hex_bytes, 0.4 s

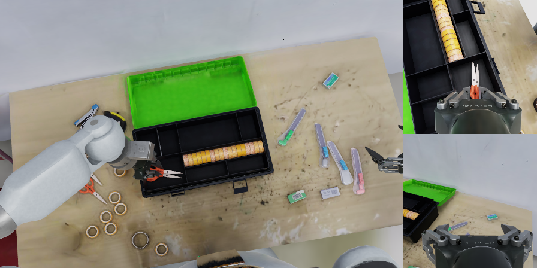R 447 1085 298, -45 57 69, 85 2 53, 102. L -113 1242 241, 37 93 -4, -12 0 -99, 17. Camera 1340, 0 96 27, 100 0 0

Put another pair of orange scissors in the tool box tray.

8008008008008008000007E9801850800800800FFF
